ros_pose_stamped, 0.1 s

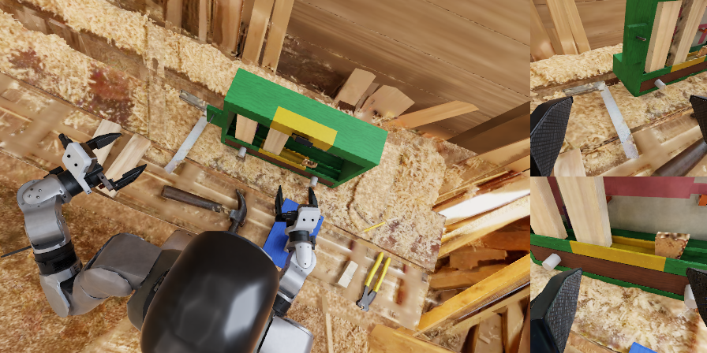R 293 -74 116, 87 46 -19, 46 -89 -5, 72. L 165 277 214, 90 -36 -24, -36 -93 6, 82. Camera 71 32 857, 28 -3 -96, 46 -87 16
right_pose: {position: {x: 0.2933, y: -0.0738, z: 0.1160}, orientation: {x: -0.754, y: -0.167, z: -0.612, w: 0.169}}
right_gripper: {position: 0.0721}
left_pose: {position: {x: 0.1648, y: 0.2772, z: 0.2142}, orientation: {x: 0.777, y: -0.127, z: 0.602, w: 0.135}}
left_gripper: {position: 0.0822}

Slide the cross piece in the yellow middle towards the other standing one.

right_pose: {position: {x: 0.2981, y: -0.0528, z: 0.1188}, orientation: {x: -0.748, y: -0.166, z: -0.617, w: 0.180}}
right_gripper: {position: 0.0702}
